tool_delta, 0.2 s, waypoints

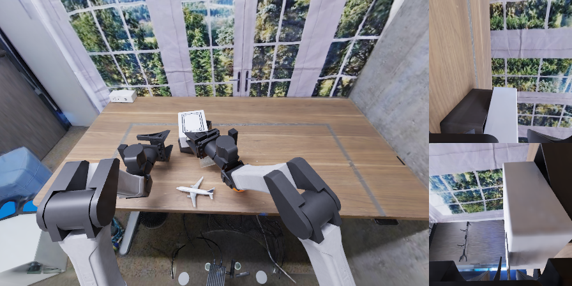R -107 491 499, -58 1 81, 0 100 -2, 38. L -189 525 528, 11 10 99, 1 -99 10, 74. Camera 637, -1 72 69, 100 1 0

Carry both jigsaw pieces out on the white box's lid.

R507504501499501500501 L500500500501500501501
